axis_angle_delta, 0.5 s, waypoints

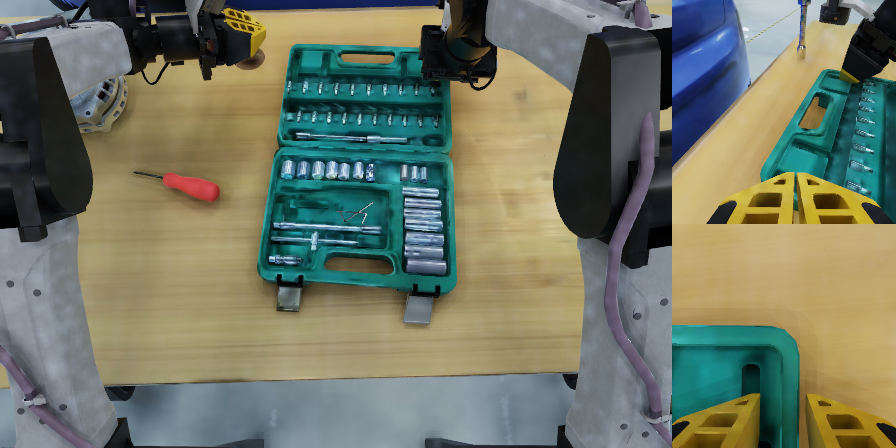R 560 -157 32, 46 -1 -89, -6 -100 -2, 21. L 572 120 97, 31 -92 -22, -94 -33 3, 0. Camera 67 2 578, 40 1 -92, 0 -100 -1

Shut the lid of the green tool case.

right position: -0.1 -0.2 -0.6; rotation: -0.74 0.62 -0.27 1.6; gripper: 0.9
left position: 0.0 0.0 0.4; rotation: 0.26 -0.94 0.21 0.8
